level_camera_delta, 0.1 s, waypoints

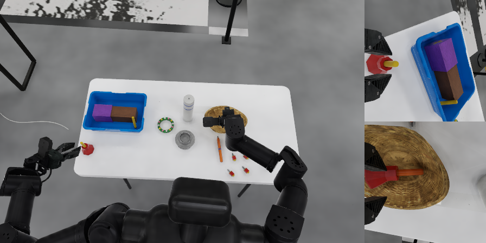R 260 1205 623, 14 86 50, -8 -49 87, 44. L -511 1173 429, 33 71 62, 88 1 -48, 33. Camera 1298, 1 90 44, 100 -1 0

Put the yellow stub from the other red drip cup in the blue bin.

R499501500499499500501 L500501500500500500501
